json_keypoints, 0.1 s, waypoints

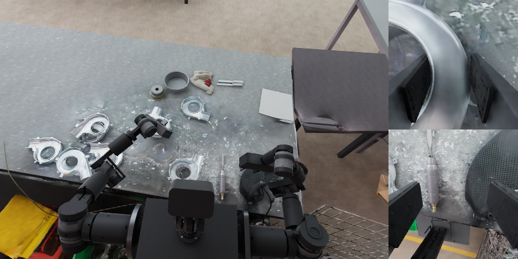R 330 -253 185, 12 21 -97, 1 -98 -21, 59. L 600 187 31, 37 -28 -88, -59 -81 1, 32. Camera -99 -6 1216, 52 2 -86, 7 -100 2
{"right": {"points": [314.8, -278.5, 301.8, 329.3, -214.3, 193.9, 329.9, -291.6, 177.0]}, "left": {"points": [555.3, 220.5, 137.5, 584.6, 165.5, 31.7, 615.3, 207.8, 31.1]}}

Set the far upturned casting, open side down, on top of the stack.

{"right": {"points": [314.1, -277.5, 301.3, 329.2, -213.0, 193.6, 329.5, -291.2, 176.5]}, "left": {"points": [533.4, 214.8, 208.1, 569.1, 169.8, 102.2, 582.2, 184.8, 102.1]}}
